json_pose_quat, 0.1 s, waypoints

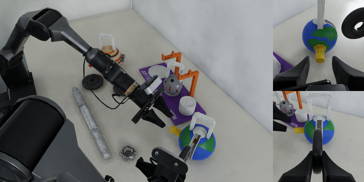R 339 -356 116, 76 43 -48, 49 -87 -1, 15. L 405 -190 87, 43 -79 -44, -88 -48 1, 43. Camera 126 -558 669, 31 64 -71, 89 -45 -1
{"right": {"position": [0.339, -0.356, 0.116], "rotation": [0.132, -0.834, -0.213, -0.491], "gripper": 0.015}, "left": {"position": [0.405, -0.190, 0.087], "rotation": [0.271, 0.732, -0.432, 0.452], "gripper": 0.043}}

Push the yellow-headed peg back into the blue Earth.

{"right": {"position": [0.352, -0.352, 0.106], "rotation": [0.126, -0.838, -0.215, -0.486], "gripper": 0.000}, "left": {"position": [0.405, -0.190, 0.085], "rotation": [0.271, 0.731, -0.433, 0.453], "gripper": 0.044}}
